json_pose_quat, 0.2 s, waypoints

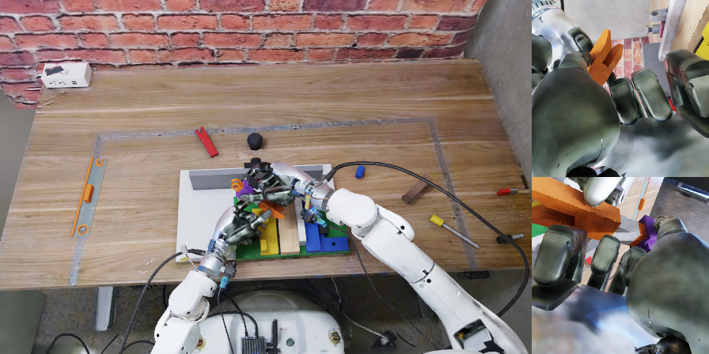R 465 49 216, -3 99 -10, -91 1 42, 30, tips 41 -141 240, 42 -183 241, 32 -140 150, 53 -143 142, 67 -149 120. L 441 -5 172, 23 -87 44, 88 0 -48, 27, tips -6 149 237, -7 190 237, 4 149 142, 22 154 132, 41 162 118. Camera 0 22 1123, 48 -2 -88, -5 -100 0
{"right": {"position": [0.465, 0.049, 0.216], "rotation": [0.349, -0.408, 0.620, 0.572], "gripper": 0.030, "thumb": [0.041, -0.141, 0.240], "index": [0.042, -0.183, 0.241], "middle": [0.032, -0.140, 0.150], "ring": [0.053, -0.143, 0.142], "little": [0.067, -0.149, 0.120]}, "left": {"position": [0.441, -0.005, 0.172], "rotation": [0.505, 0.193, 0.494, -0.681], "gripper": 0.027, "thumb": [-0.006, 0.149, 0.237], "index": [-0.007, 0.190, 0.237], "middle": [0.004, 0.149, 0.142], "ring": [0.022, 0.154, 0.132], "little": [0.041, 0.162, 0.118]}}

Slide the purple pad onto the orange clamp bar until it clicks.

{"right": {"position": [0.462, 0.039, 0.207], "rotation": [0.348, -0.405, 0.623, 0.572], "gripper": 0.000, "thumb": [0.041, -0.140, 0.240]}, "left": {"position": [0.443, -0.003, 0.173], "rotation": [0.507, 0.193, 0.493, -0.680], "gripper": 0.000, "thumb": [-0.006, 0.148, 0.237], "index": [-0.007, 0.189, 0.237], "ring": [0.022, 0.153, 0.132]}}
